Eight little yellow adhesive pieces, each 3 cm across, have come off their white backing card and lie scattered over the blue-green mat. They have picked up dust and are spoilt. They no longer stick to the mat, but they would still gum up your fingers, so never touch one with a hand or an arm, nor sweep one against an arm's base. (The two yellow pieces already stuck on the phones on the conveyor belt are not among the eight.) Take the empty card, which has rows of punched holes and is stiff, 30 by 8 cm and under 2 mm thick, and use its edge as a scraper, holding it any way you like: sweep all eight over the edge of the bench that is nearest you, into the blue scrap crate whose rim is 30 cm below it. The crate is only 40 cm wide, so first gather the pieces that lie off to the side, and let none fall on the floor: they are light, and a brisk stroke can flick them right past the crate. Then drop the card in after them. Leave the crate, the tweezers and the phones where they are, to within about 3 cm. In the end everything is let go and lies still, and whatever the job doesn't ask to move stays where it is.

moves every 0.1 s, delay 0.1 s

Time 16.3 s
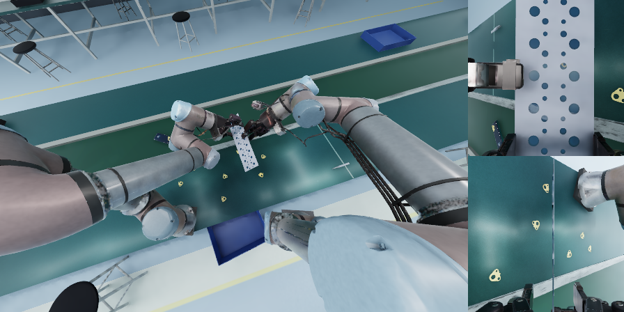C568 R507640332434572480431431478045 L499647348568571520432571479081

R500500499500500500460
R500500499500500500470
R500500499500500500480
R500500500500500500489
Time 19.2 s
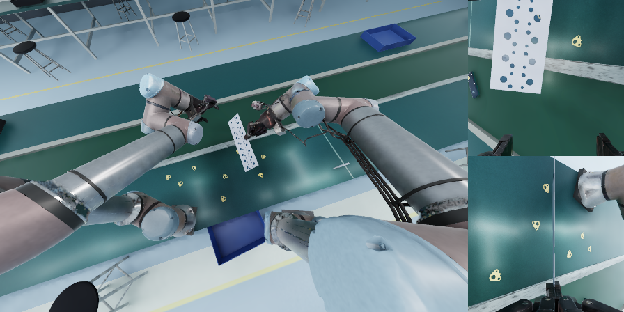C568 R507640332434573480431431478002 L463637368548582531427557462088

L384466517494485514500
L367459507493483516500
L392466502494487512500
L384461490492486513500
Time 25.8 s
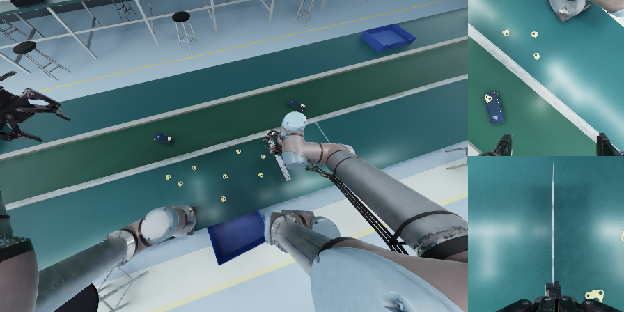C568 R557676325510599504405510471002 L350587309500600500446500416088

R490504497
R491503497
R491503498
R492503498
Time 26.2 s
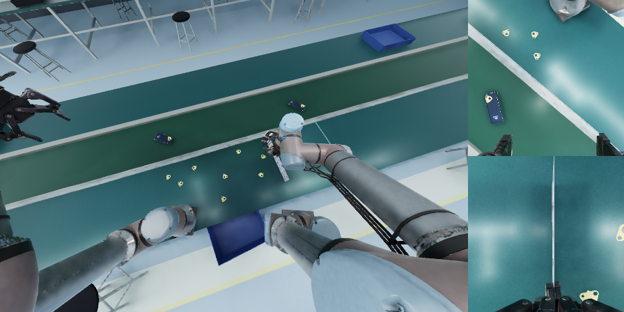C568 R554677325509599504405510471002 L350587309500600500446500416088

R493503498
R494502498
R494502498
R495502498
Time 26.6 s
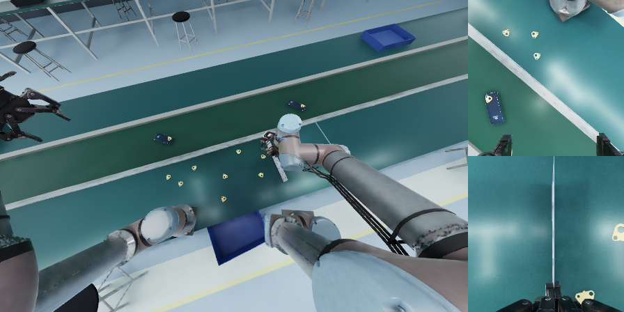C568 R553677324509599504405510471002 L350587309500600500446500416088

R495502498
R495502498
R495502498
R495502498
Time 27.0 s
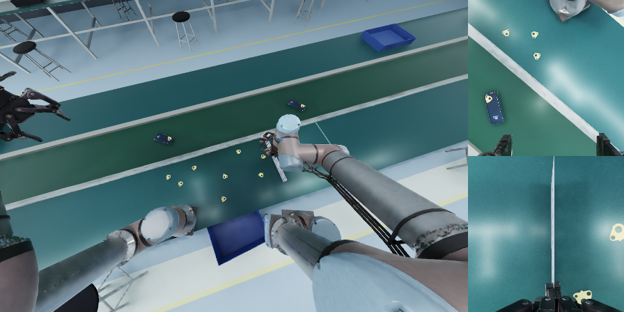C568 R552677324510599504405510471002 L350587309500600500446500416088

R495502498
R495502498
R495502498
R495503498
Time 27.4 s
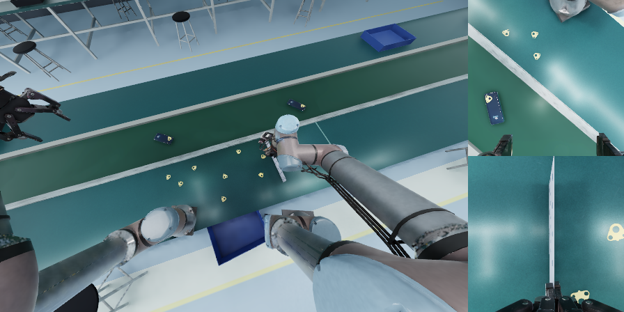C568 R551678324510599504405510471002 L350587309500600500446500416088

R495503498
R495503498
R496502498
R497502498
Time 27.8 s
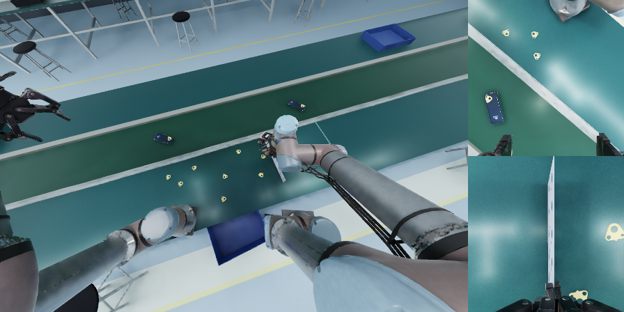C568 R550678324510599504405511471002 L350587309500600500446500416088

R498502498
R498502499
R498502499
R498502499
R498502499
R498502499
R498502499
R498502499
R498502499
R498502499
R498502499
R492501497
R487500495
R487500495
R484500494
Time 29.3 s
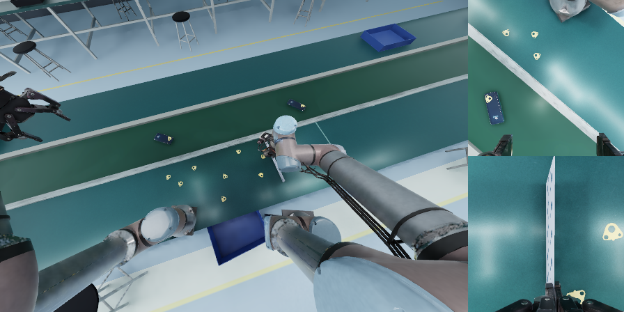C568 R549678323510599504405511471003 L350587309500600500446500416088

R481500494
R479500494
R476500493
R475501493
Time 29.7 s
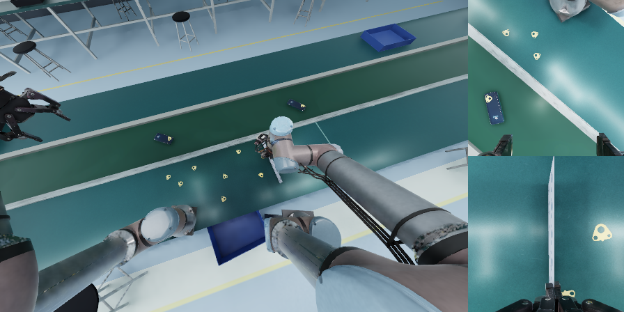C568 R545678322510599504405510471002 L350587309500600500446500416088

R475501493
R475501493
R475501493
R480501494
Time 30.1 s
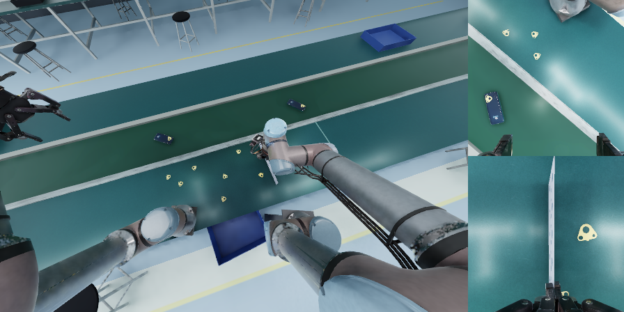C568 R539678320510599504405510471002 L350587309500600500446500416088

R480501494
R480501494
R478501494
R476501494
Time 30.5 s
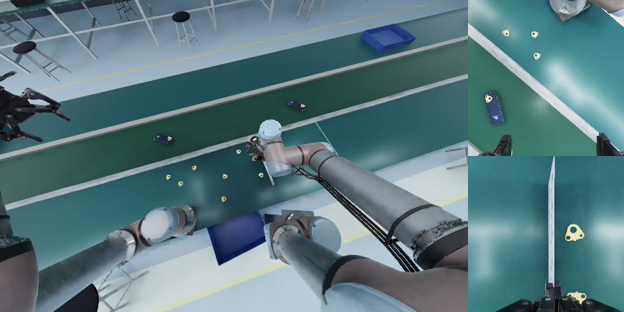C568 R535678319510599504405510471002 L350587309500600500446500416088

R475501493
R475501493
R475501493
R475501493
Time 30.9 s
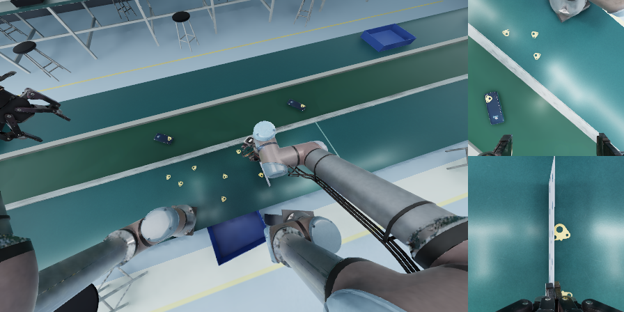C568 R529678317510599504405510471002 L350587309500600500446500416088

R480501494
R480501494
R479501494
R478501493
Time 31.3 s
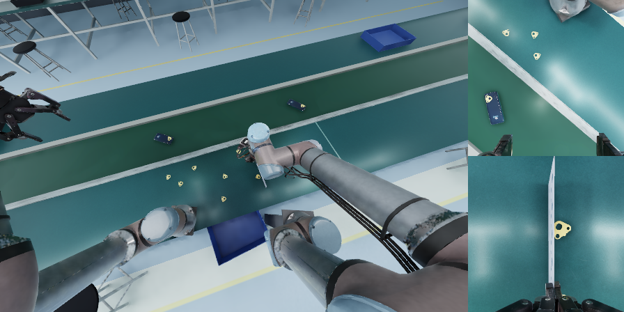C568 R524678316510599504405510471002 L350587309500600500446500416088

R476501493
R475501492
R475501492
R475501492
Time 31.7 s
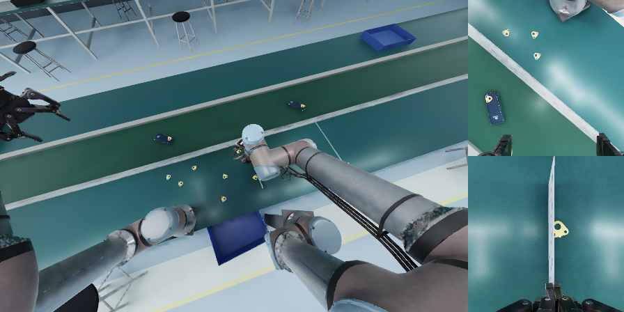C568 R519678314510599504405510471002 L350587309500600500446500416088

R475501493
R480501494
R480501493499498500498
R480501492499496500499
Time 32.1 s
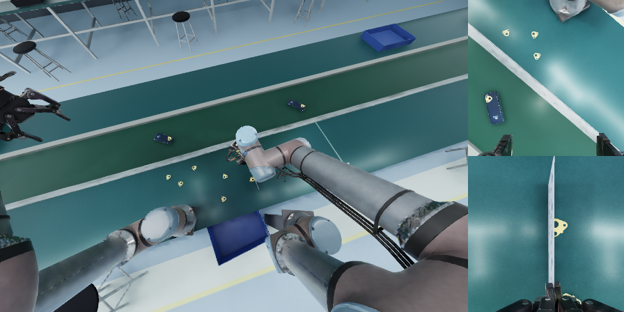C568 R514678312510599504405510471002 L350587309500600500446500416088

R479501491499495500499
R478501490500494500499
R477501489500494500499
R476501489500493500499
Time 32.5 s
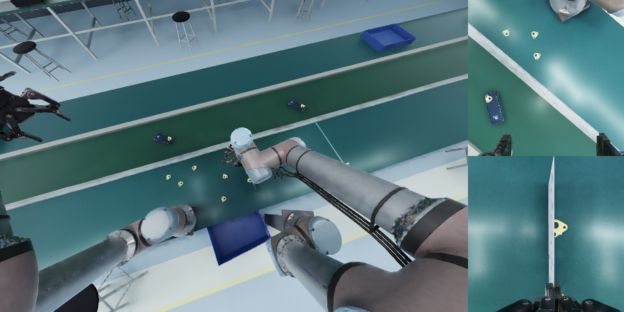C568 R509678310510599504406510467002 L350587309500600500446500416088

R476501489500493500499
R478501490499494500499
R479501489499493500499
R479501488499493500499
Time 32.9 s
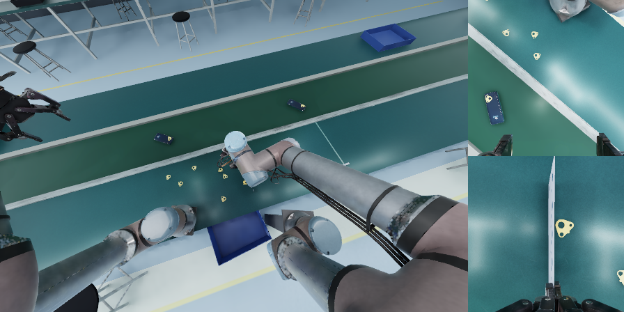C568 R504678308510599505408511462002 L350587309500600500446500416088

R479501486499492500499
R479501485499492500499
R479501484500491500499
R479501484500491500499
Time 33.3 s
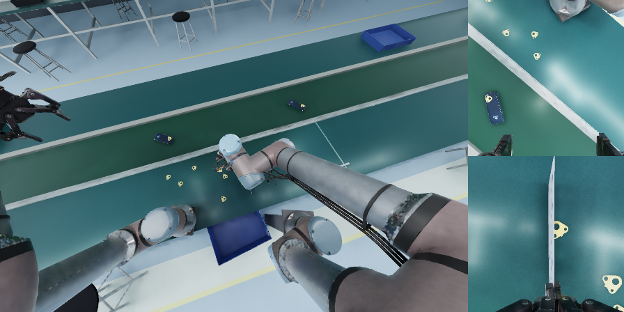C568 R499678305509599505410511457002 L350587309500600500446500416088

R479501484500491500499
R482501486499492500499
R483501485499492500499
R484501485499491500499
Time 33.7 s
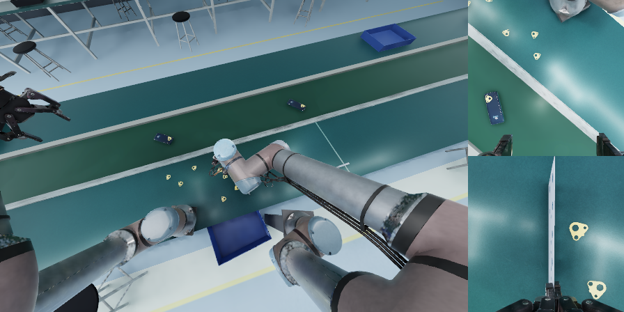C568 R495678301509599506414511451002 L350587309500600500446500416088

R485501484499491500499
R486501484500491500499
R487501484500492500499
R488501485500493500499
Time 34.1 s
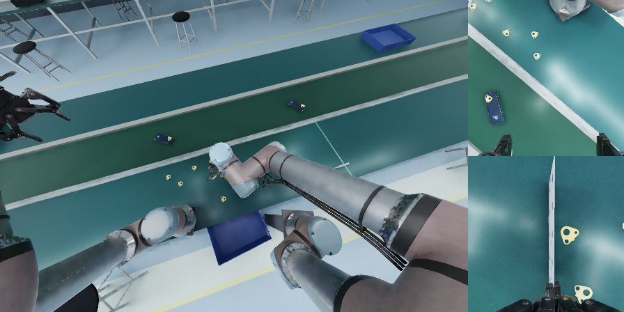C568 R491678297508599506417511445002 L350587309500600500446500416088

R489501487500494500499
R490501488499494500499
R491501489499495500499
R492501490499495500499
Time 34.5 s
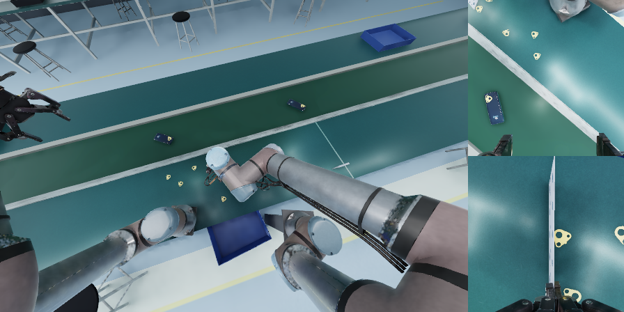C568 R489678294508599507420511440002 L350587309500600500446500416088

R493501491499496500499
R496495494499497500499
R499489497
R501483499
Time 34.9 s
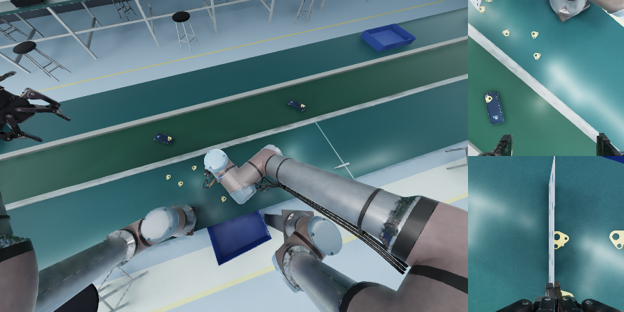C568 R487677292508599507422510438002 L350587309500600500446500416088

R501483501
R501487501
R500492501
R499495500
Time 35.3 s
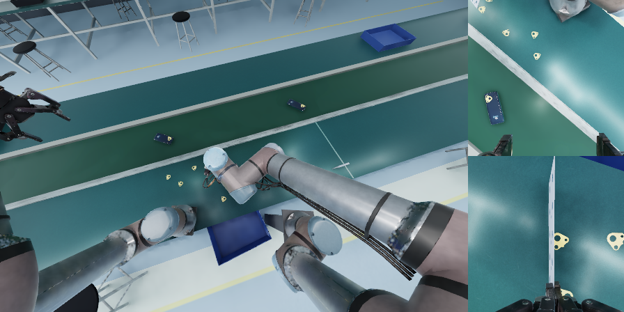C568 R488674292508599506423510437002 L350587309500600500446500416088

R499497500
hold
hold
hold
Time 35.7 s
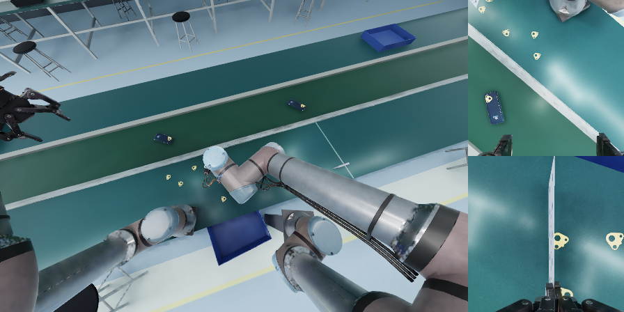C568 R488673292508599506423510437002 L350587309500600500446500416088

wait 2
R497500501500498500499
R489498505500495500499
R476494511500489500499
R459491517500482500499
R442487523499474501499
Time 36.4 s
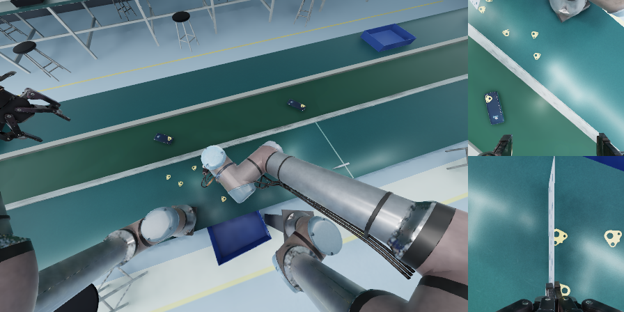C568 R485672293507599507426510434002 L350587309500600500446500416088

R424485527499466501499
R407484528498460501499
R392484527499454501499
R379486522499449500499
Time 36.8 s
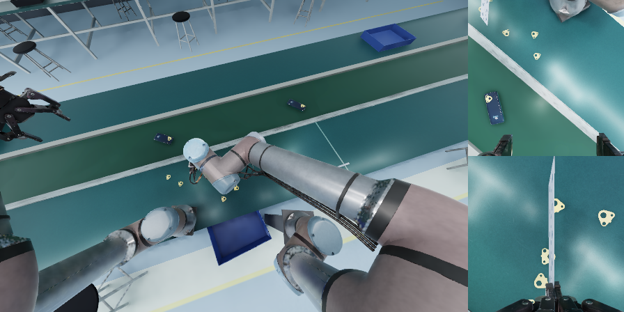C568 R468668299505600508445509417002 L350587309500600500446500416088

R369489516499445500499
R398493509499457500499
R393496503499455500499
R389500495500453500499
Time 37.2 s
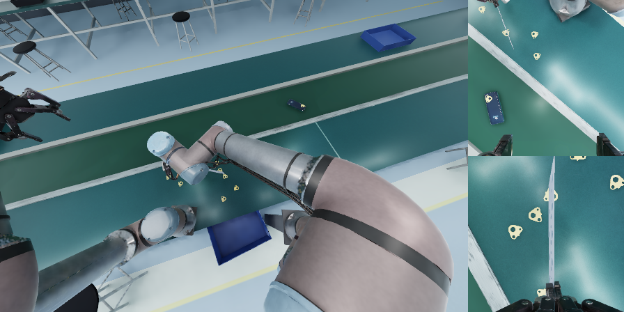C568 R436665303501600508488508401002 L350587309500600500446500416088

R378503487500448500499
R371508478500444501499
R400508479500457500499
R402511472500457500499
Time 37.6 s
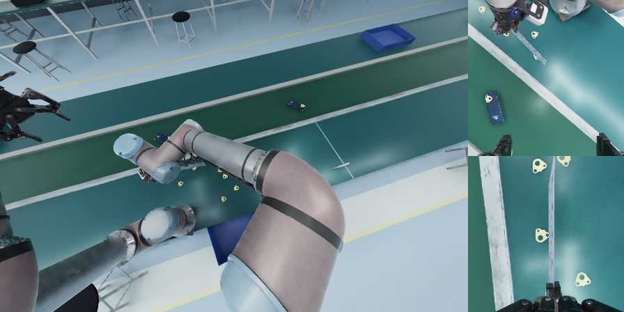C568 R411665300497600508525508403002 L350587309500600500446500416088

R406514466501457500499
R405517460501455500499
R408519455501455501499
R417520454501458501499
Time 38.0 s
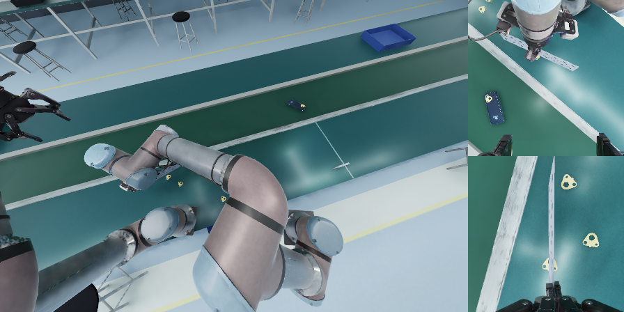C568 R388667292494600507558509419002 L350587309500600500446500416088

R429519456501463501499
R444517462501470500499
R460513471501478500499
R475510481501486500499
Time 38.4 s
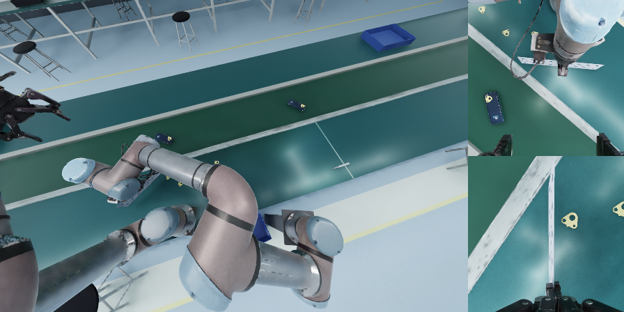C568 R370671282491599505580510441002 L350587309500600500446500416088

R486507489500492500499
R494505494500496500499
R497503497
R499503499
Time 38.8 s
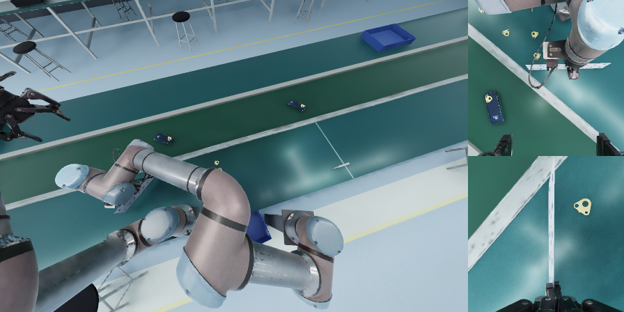C568 R366673278491599505585511449002 L350587309500600500446500416088

R500502500
R500502500
hold
hold
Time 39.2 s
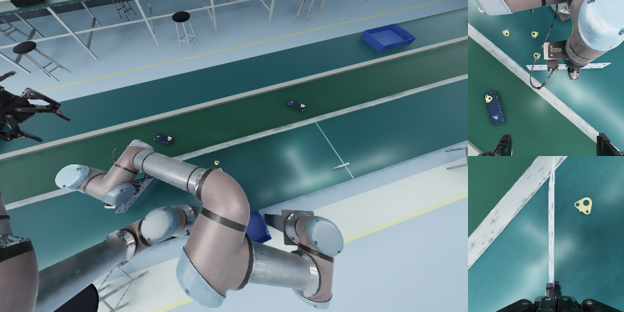C568 R366673278491599505586510449002 L350587309500600500446500416088

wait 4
R503504500500499500499
R505508500500498500499
R507512499500496500499
R506510499500497500499
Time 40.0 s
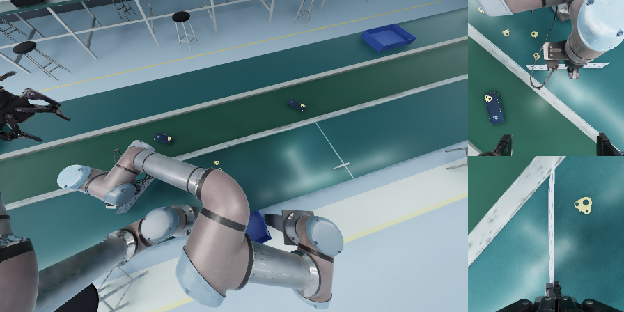C568 R366675278491600504586510450002 L350587309500600500446500416088

R508506500500497500499
R509504501500497500499
R511502501500497500499
R511501501500497500499
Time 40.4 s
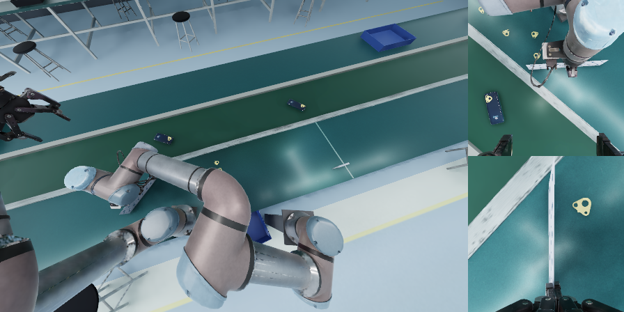C568 R368677277491600504588510453002 L350587309500600500446500416088

R511500501
R511501501500497500499
R510501501
R510501502
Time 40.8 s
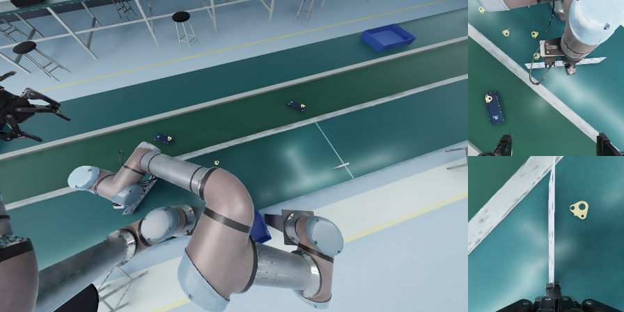C568 R370677277491600504588510454002 L350587309500600500446500416088

R509501502
R509502502500498500499
R508502502
R508502502
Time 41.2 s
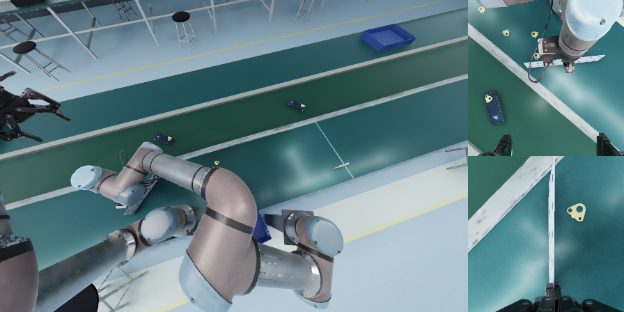C568 R372677278490599504589510456002 L350587309500600500446500416088

R507502502
R507502502
R507502502
R507503502500499499499
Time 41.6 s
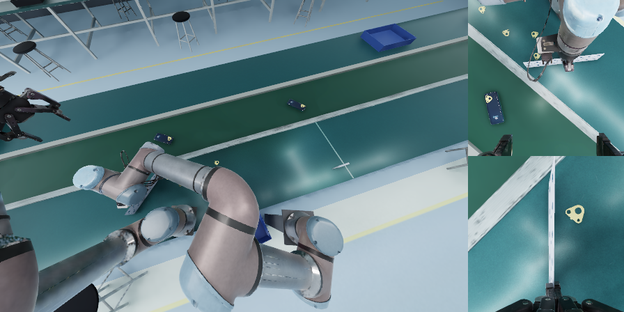C568 R373677278490599504590511457002 L350587309500600500446500416088

R507503502
R507503502
R507503502
R507503502500499499499
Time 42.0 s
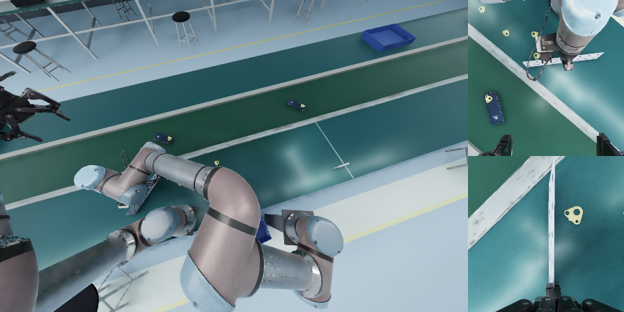C568 R374677278490599504590511457002 L350587309500600500446500416088

R507504502
R507504502
R507504502
R506504502
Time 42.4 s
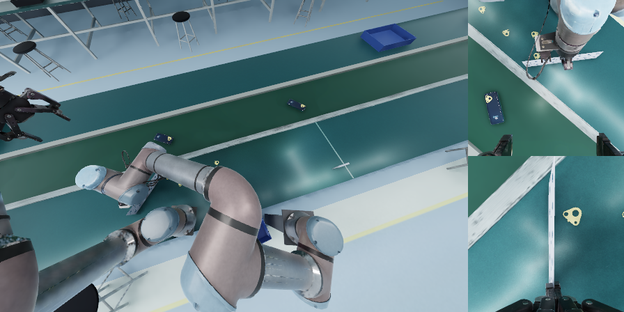C568 R375677278490599504590511458002 L350587309500600500446500416088

R505504502
R505504502
R504504502
R504504502
R504504502
R504504502
R504504502
R504504502
R504504502
R504504502
R504504502
R504504502
R510503504
R516503505
R516503505
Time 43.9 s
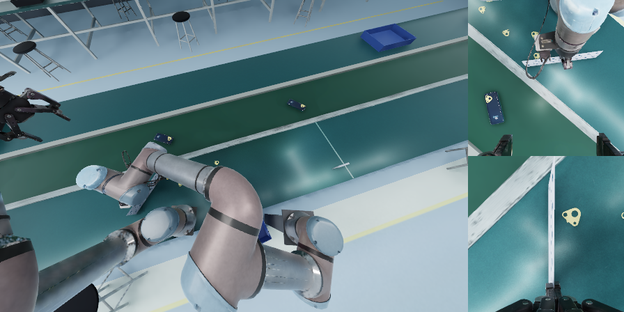C568 R375677278490599503590511458002 L350587309500600500446500416088

R519503507
R500500500500500500499
R500500500
R497499499
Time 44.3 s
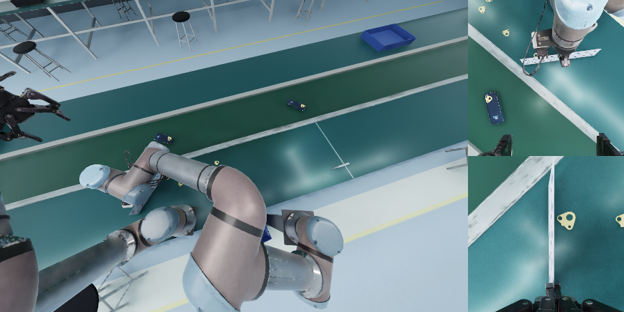C568 R378678278490599503590511458002 L350587309500600500446500416088

R492499498
R492499498
R494499498
R496500499
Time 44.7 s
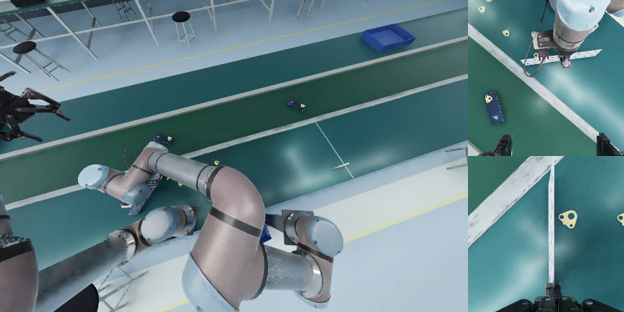C568 R376677278490599503590510458002 L350587309500600500446500416088

R498500499
hold
hold
hold
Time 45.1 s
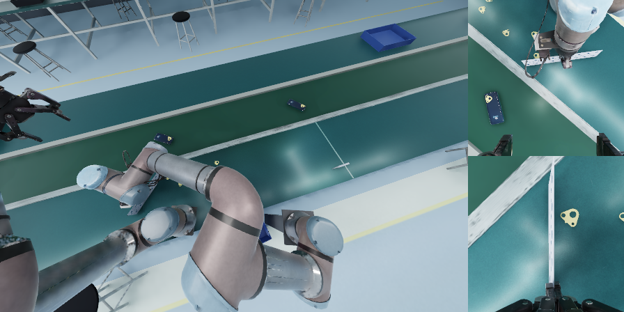C568 R376677278490599503590510458002 L350587309500600500446500416088

hold
R503501502
R507501504501500499499
R512501506
R517501507
R522501508
R524501508
R500500500
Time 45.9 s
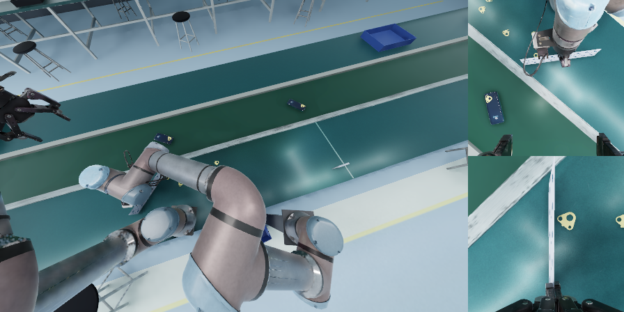C568 R378677278490599504590510459002 L350587309500600500446500416088

hold
R491500498
R491500498
R492500497
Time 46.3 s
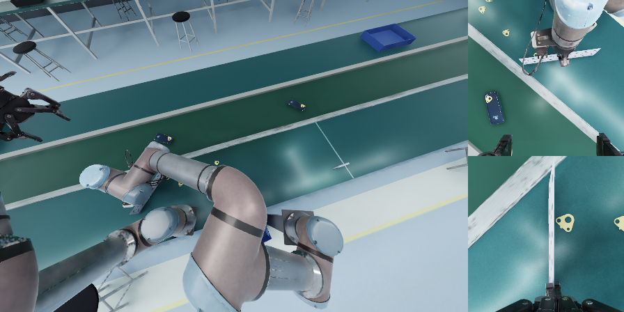C568 R378677278491599504590510458002 L350587309500600500446500416088

R496500499
R498500499
hold
hold
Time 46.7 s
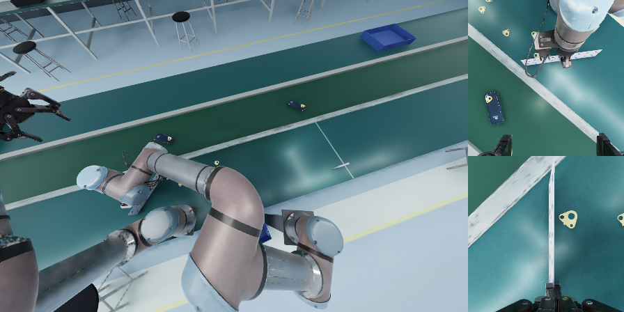C568 R376677278491599504590510458002 L350587309500600500446500416088

hold
R501500501
R502499502
R503499503
R505499503
R507499503
R508499504
R509499504
R510500504
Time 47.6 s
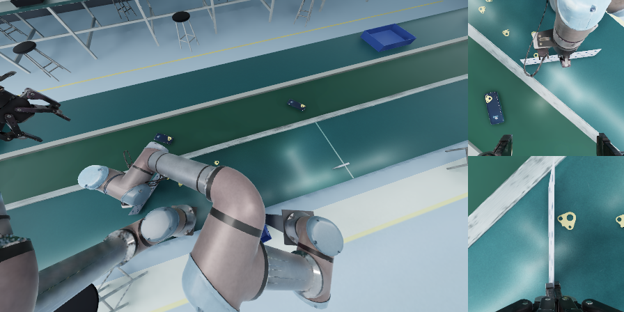C568 R378677278491599504590510458002 L350587309500600500446500416088

R511500504
R512500504
R513500504
R513500504
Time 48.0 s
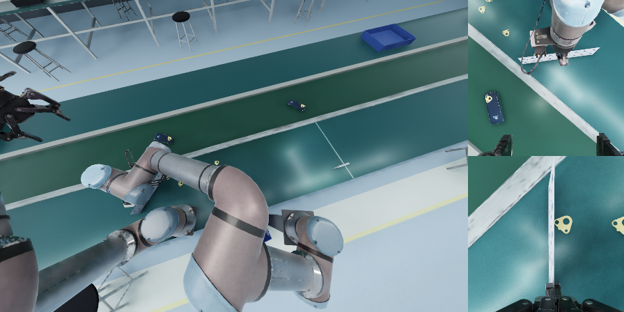C568 R380677279491599504590510459002 L350587309500600500446500416088

R513500504
R513500505
R514500505
R513500505
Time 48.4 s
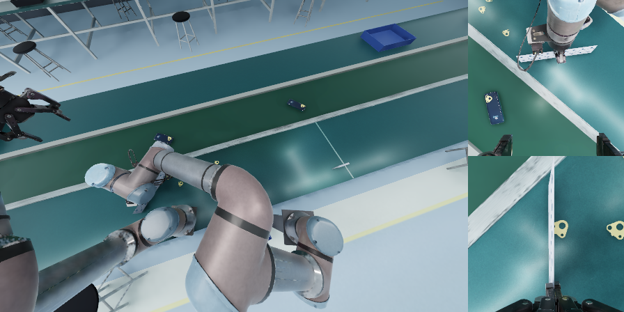C568 R382678280491599504590510459002 L350587309500600500446500416088

R511500504
R510500504
R500500500
hold
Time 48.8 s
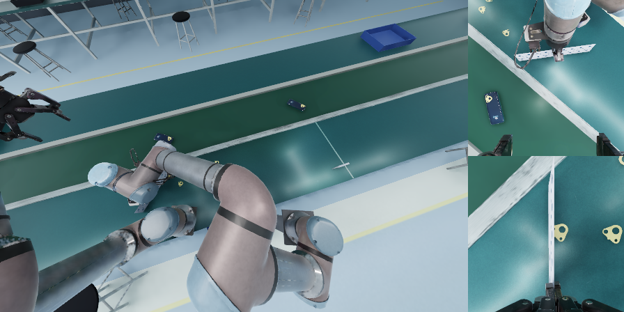C568 R384678280491599504590510459002 L350587309500600500446500416088

hold
hold
hold
hold
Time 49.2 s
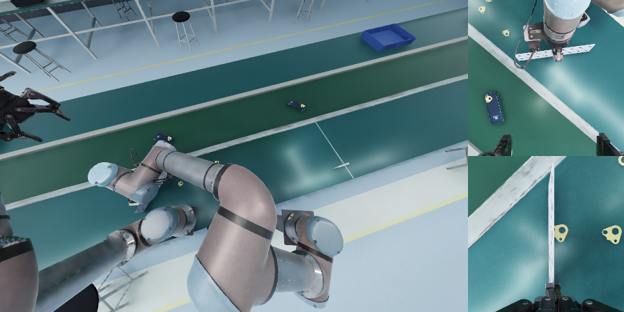C568 R384677281491599504590510458002 L350587309500600500446500416088

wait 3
R502500500
R503500500
R504500499
R505500498
R507500497
